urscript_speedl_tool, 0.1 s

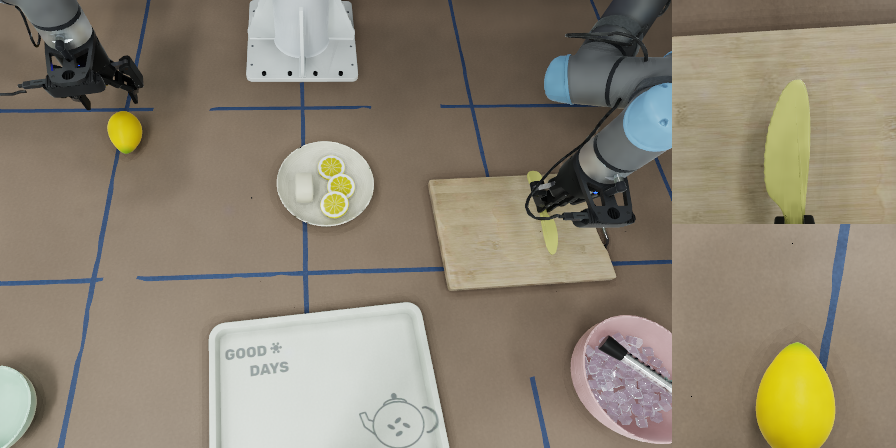R -413 708 575, -1 100 2, -98 0 -21, 87. L 440 725 376, 0 100 7, -100 1 -3, 15. Camera 801, 4 91 41, 100 -5 0

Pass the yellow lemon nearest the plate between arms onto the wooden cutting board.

speedl(in_tool([0.000, -0.002, 0.087, 0.00, 0.00, 0.00]), a=5) # right
rq_move(1) # right
speedl(in_tool([-0.061, 0.273, -0.013, 0.00, 0.00, 0.00]), a=5) # left
rq_move(254) # left
